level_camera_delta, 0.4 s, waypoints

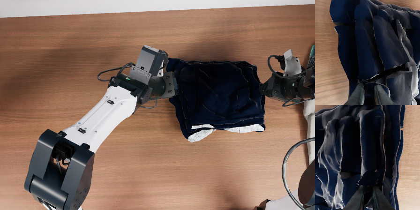R 303 781 350, -40 85 35, 89 44 -5, 9. L 34 794 364, 49 79 36, 86 -51 -5, 12. Camera 910, -1 93 36, 100 1 0

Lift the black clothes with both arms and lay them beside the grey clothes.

R501566496499497525491 L483578488493500484488
